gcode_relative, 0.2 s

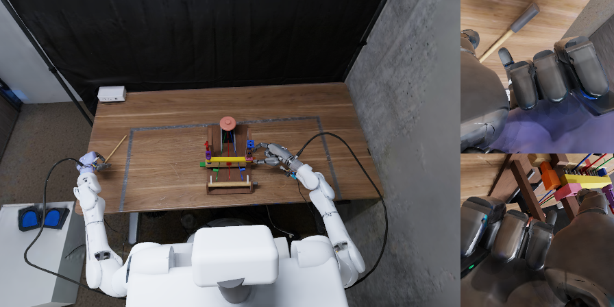R 513 -132 136, 6 76 -64, -100 4 -5, 39, tips -64 -142 237, -60 -189 237, -27 -148 136, -6 -149 133, 15 -156 127. L 548 590 64, 25 -19 -95, 62 78 1, 29, tips -54 153 229, -53 190 229, -23 156 128, -5 159 123, 14 165 116. Camera -113 17 1304, 48 -2 -87, -4 -100 0

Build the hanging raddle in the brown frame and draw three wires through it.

T1 G91 G1 X0.0 Y0.0 Z0.0 A0.0 B0.0 C0.0 S40.8
T2 G91 G1 X1.7 Y11.6 Z-4.1 A0.2 B0.8 C2.5 S32.1
